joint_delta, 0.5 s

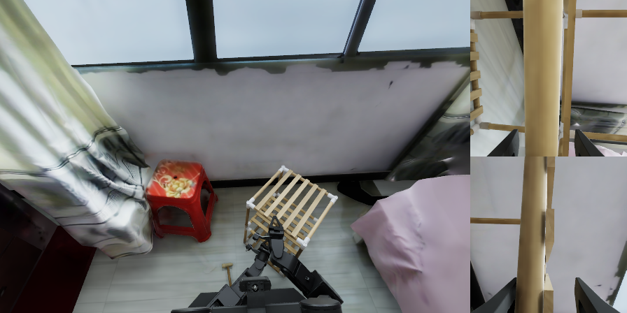R joints -17 22 34 -131 55 38 59, 421 -145 551, 99 -11 2, -2 1 100, 40. L joints 10 7 -45 64 93 -6 15, 430 -148 260, 86 -49 -13, 10 -9 99, 40. Camera -62 58 1528, 69 -2 -73, -5 -100 -1

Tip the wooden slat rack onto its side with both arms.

R501499497508494499500460 L498499499502500505501460
